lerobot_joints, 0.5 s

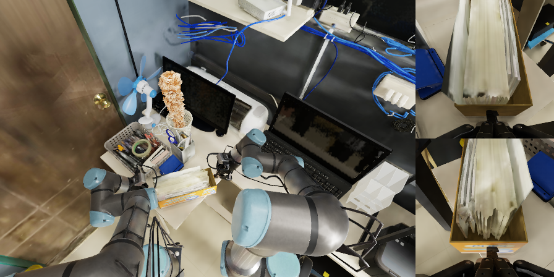R joints 83 -87 129 -119 -63 63, 383 -9 75, -15 48 -87, 95 30 0, 0. L joints 103 -101 148 -140 -120 -95, 289 285 74, 15 -48 -86, -95 -30 0, 0. Camera -97 48 1086, 57 -1 -82, 1 -100 2
{"right_j1.pos": 83.2, "right_j2.pos": -86.7, "right_j3.pos": 129.2, "right_j4.pos": -119.3, "right_j5.pos": -63.0, "right_j6.pos": 62.5, "right_grip.pos": 0, "left_j1.pos": 102.9, "left_j2.pos": -101.2, "left_j3.pos": 148.1, "left_j4.pos": -139.7, "left_j5.pos": -120.1, "left_j6.pos": -95.1, "left_grip.pos": 0}

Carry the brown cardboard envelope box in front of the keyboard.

{"right_j1.pos": 83.8, "right_j2.pos": -87.0, "right_j3.pos": 129.2, "right_j4.pos": -119.1, "right_j5.pos": -62.9, "right_j6.pos": 63.1, "right_grip.pos": 0, "left_j1.pos": 102.2, "left_j2.pos": -101.6, "left_j3.pos": 148.1, "left_j4.pos": -139.6, "left_j5.pos": -120.0, "left_j6.pos": -95.9, "left_grip.pos": 0}
